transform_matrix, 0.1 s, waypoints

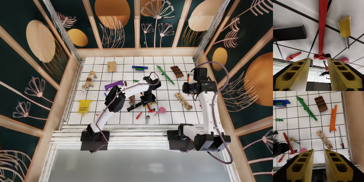R 247 -324 238, 48 -4 -88, -9 -100 0, 22. L 221 -80 48, -25 -8 -97, 37 -93 -2, 38. Camera -182 3 951, 51 1 -86, -1 -100 -1
right matrix: 0.871 -0.089 0.482 0.247 -0.080 -0.996 -0.039 -0.324 0.484 -0.005 -0.875 0.238; gripper: 0.022
left matrix: 0.894 0.371 -0.250 0.221 0.364 -0.928 -0.078 -0.080 -0.261 -0.021 -0.965 0.048; gripper: 0.038

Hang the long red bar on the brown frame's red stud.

right matrix: 0.870 -0.087 0.485 0.248 -0.078 -0.996 -0.039 -0.324 0.486 -0.004 -0.874 0.238
left matrix: 0.894 0.375 -0.246 0.222 0.366 -0.927 -0.084 -0.079 -0.259 -0.015 -0.966 0.051
